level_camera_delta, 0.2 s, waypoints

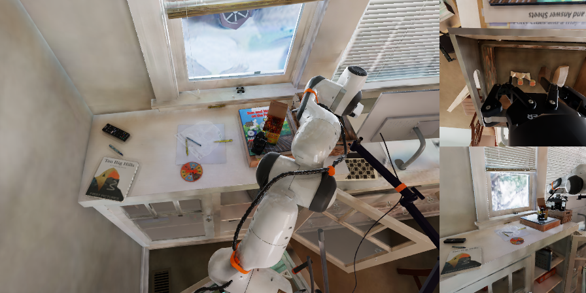R 473 956 691, -2 100 -3, -14 2 99, 78. Camera 1013, 0 84 54, 100 0 0

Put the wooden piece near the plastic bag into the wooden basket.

R500421497499501501499
